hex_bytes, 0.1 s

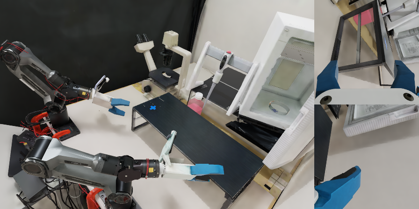R 257 574 383, 100 1 9, 4 -96 -29, 91. L -84 660 795, 97 24 3, 24 -92 -31, 90. Camera 793, 7 61 79, 99 -12 0

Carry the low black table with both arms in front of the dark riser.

81379381785F82277D4C97A885E8387DE7C075F4C8
